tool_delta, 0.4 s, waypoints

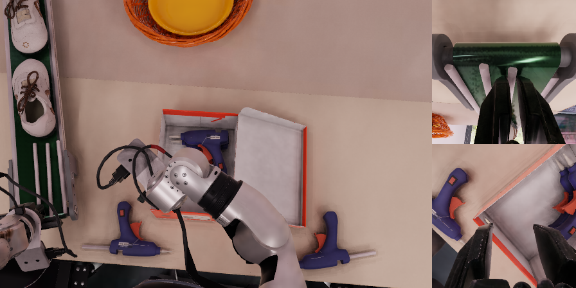R -96 862 211, -15 95 26, 70 -9 71, 36. L -340 921 178, -8 89 45, -98 0 -18, 6. Camera 1002, 0 95 32, 100 0 0

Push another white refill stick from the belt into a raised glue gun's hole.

R508550497491502526499 L502500499500500500494
